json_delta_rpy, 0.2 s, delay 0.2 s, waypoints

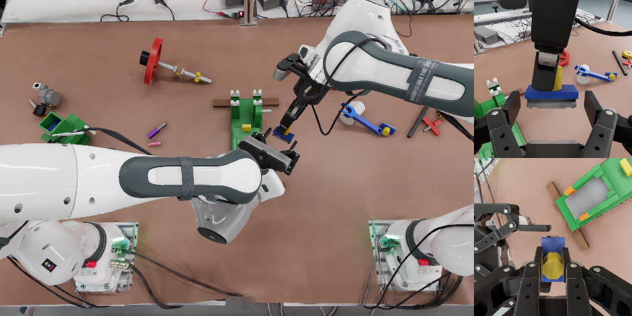R 287 -83 327, -35 39 -85, 72 -47 -51, 23. L 267 -79 307, 78 -51 -38, -54 -84 3, 74. Camera -47 30 1042, 33 2 -94, -1 -100 -3

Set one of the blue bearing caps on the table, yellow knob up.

{"right": {"position": {"x": 16.8, "y": -14.9, "z": 7.4}, "rotation": {"roll": -0.2, "pitch": 0.1, "yaw": -0.2}, "grip": 0.00}, "left": {"position": {"x": -20.3, "y": 18.1, "z": 9.7}, "rotation": {"roll": -0.3, "pitch": -0.4, "yaw": -0.1}, "grip": 0.84}}
